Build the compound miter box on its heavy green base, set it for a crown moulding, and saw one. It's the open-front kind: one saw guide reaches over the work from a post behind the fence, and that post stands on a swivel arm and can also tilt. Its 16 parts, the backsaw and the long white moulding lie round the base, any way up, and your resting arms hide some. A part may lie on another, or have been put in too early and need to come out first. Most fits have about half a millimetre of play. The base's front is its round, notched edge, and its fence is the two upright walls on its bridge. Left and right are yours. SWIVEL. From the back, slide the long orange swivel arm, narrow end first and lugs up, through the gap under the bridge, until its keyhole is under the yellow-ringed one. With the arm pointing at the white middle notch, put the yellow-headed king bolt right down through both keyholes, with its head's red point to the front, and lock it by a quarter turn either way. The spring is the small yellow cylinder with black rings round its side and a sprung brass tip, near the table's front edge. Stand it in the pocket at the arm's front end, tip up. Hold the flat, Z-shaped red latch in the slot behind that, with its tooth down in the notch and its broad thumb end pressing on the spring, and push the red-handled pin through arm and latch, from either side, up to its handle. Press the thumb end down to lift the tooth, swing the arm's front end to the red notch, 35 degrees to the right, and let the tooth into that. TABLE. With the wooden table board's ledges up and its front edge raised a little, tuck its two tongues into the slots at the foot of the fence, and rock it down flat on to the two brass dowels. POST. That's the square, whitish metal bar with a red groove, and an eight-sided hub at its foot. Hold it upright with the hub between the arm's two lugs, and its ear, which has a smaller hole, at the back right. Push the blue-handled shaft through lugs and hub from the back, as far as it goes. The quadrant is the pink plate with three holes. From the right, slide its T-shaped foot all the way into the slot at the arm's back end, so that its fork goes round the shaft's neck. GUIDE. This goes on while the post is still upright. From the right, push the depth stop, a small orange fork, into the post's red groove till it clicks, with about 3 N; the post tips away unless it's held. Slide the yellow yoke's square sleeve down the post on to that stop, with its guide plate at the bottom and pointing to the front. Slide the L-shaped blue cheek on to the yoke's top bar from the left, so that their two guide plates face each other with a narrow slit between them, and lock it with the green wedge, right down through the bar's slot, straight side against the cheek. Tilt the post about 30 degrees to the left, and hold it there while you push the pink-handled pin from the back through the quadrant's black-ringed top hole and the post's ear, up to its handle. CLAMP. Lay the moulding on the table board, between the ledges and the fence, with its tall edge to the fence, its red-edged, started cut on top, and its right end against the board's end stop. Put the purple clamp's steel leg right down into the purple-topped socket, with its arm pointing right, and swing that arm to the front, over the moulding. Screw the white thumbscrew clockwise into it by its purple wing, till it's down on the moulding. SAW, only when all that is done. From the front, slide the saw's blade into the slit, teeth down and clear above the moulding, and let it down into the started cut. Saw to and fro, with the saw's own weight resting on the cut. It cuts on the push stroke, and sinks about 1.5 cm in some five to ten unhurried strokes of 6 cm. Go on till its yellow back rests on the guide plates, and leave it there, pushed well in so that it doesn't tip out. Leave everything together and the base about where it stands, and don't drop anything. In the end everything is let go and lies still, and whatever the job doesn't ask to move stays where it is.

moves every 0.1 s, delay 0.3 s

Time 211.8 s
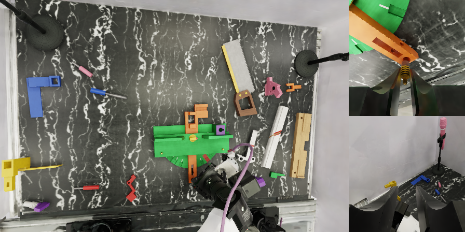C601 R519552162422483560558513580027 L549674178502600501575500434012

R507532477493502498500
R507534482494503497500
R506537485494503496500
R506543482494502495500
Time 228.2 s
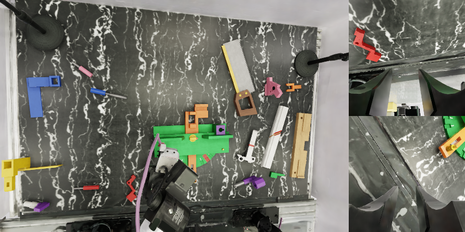C601 R543665137449552569555458572027 L509664179505600492599494490038

L474500495501470497500
L475500495501470497500
L475500495501469498500
L476500496501470498500
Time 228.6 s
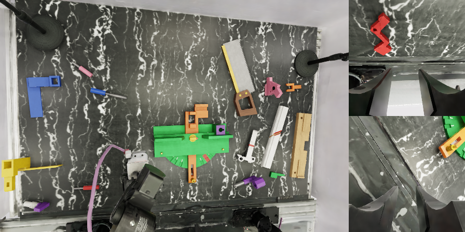C601 R543665137449552569555458572027 L498664177510599495598491519038

L477499496501470498500
L477500496501470499500
L477500496500470499500
L477499496499470499500
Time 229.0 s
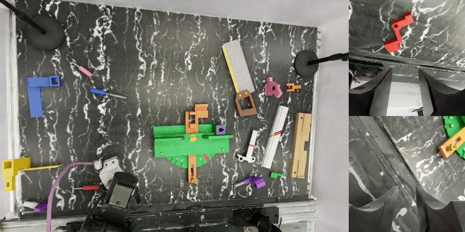C601 R543665137449552569555458572027 L489663176513599501588488546038

L476499496498470499500
L475500495497470499500
L474500494496470499500
L472500494495470499500
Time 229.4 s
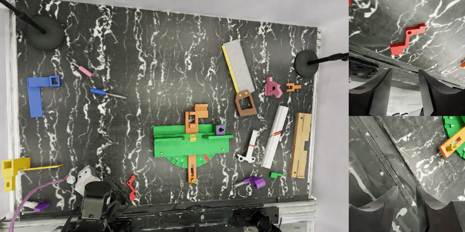C601 R543665137449552569555458572027 L481662177513599509571484569038

L471501495494471499500
L468502495492472498500
L466503496491472498500
L462506496489473497500
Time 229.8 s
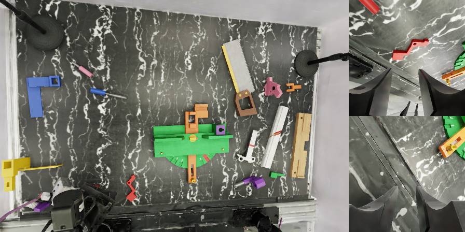C601 R543665137449552569555458572027 L471661178510599513547484587038

L460508497488475495500
L469505499491482496500
L473508500494488496500
L479511499496492497500
